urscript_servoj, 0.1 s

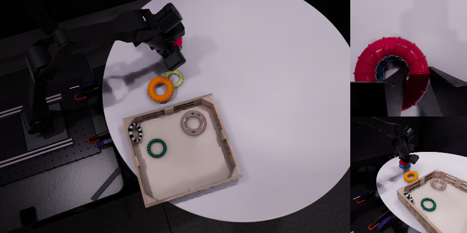R joints 8 119 102 -44 -4 1, 507 82 44, 46 13 -88, 16 -99 -7, 25. Camera 340 -409 899, 10 28 -95, 94 -33 0
servoj([0.1370, 2.0740, 1.7724, -0.7693, -0.0679, 0.0117])
rq_move(181)

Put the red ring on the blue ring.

servoj([0.1362, 2.0713, 1.7629, -0.7630, -0.0682, 0.0110])
rq_move(119)
